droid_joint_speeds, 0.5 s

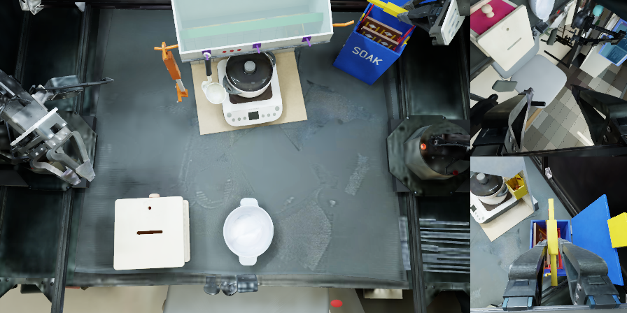R joints -93 -32 43 49 62 -81, 260 -333 234, 36 65 -67, 88 -47 2, 14. L joints 19 -56 46 -50 73 -54, -102 270 307, -58 -60 -55, 2 -68 73, 54. Camera -177 14 870, 20 0 -98, 2 -100 0

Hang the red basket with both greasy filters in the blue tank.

[0.01, 0.05, 0.14, 0.09, -0.13, -0.17, 1.00, 0.00, 0.00, 0.00, 0.00, 0.00, 0.00, 0.14]
